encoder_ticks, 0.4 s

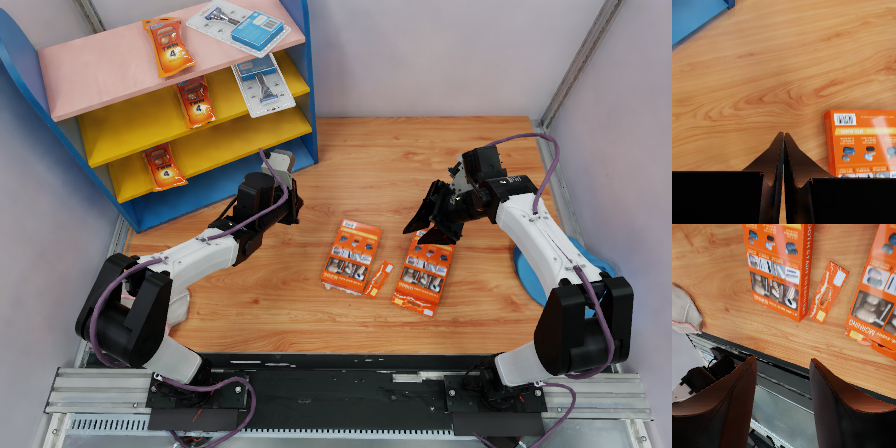R joints 10 85 68 -47 -30 38, 292 -147 171, 28 56 -78, -25 -75 -62, 41. L joints -26 87 47 14 1 -13, 390 107 138, 80 -40 -45, -34 -92 21, 0. Camera -159 0 965, 51 2 -86, 1 -100 -2
2164,3014,2824,1508,1712,2476,41,1752,3035,2585,2206,2055,1901,0

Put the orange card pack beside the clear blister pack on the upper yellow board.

2252,3064,2736,1679,1750,2559,40,1780,3088,2469,2384,2262,1942,0
